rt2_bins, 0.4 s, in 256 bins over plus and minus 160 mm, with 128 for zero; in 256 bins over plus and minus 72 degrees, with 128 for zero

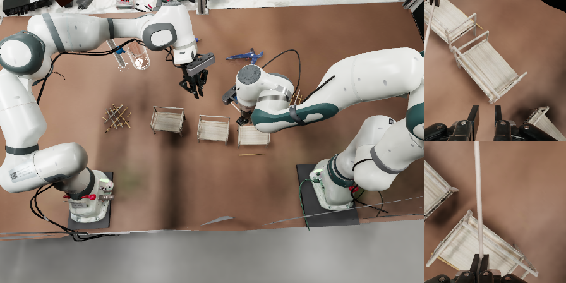R 219 -170 151, 2 -15 -99, 63 -77 13, 4. L 327 41 201, -49 -19 -85, -62 77 18, 20. Camera -224 12 1145, 34 -2 -94, -5 -100 0

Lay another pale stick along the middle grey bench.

0 107 202 144 125 125 128 255 128 128 128 128 128 128 196
